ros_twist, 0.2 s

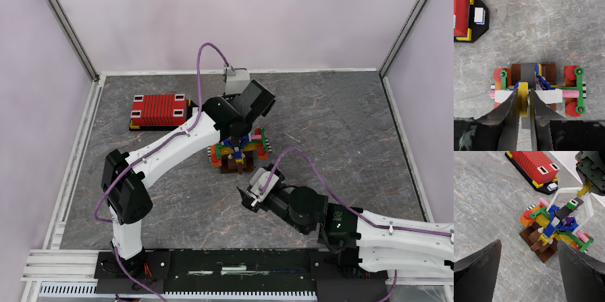R 164 -21 241, 67 73 -13, 73 -60 33, 60. L 363 13 229, 79 8 -61, 7 -100 -4, 9. Camera -172 6 956, 50 3 -86, 1 -100 -3

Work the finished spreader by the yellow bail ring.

right_twist: {linear: {x: 0.000, y: 0.000, z: 0.000}, angular: {x: 0.00, y: 0.00, z: 0.00}}
right_gripper: {position: 0.060}
left_twist: {linear: {x: -0.003, y: -0.003, z: 0.052}, angular: {x: 0.01, y: 0.02, z: -0.01}}
left_gripper: {position: 0.000}
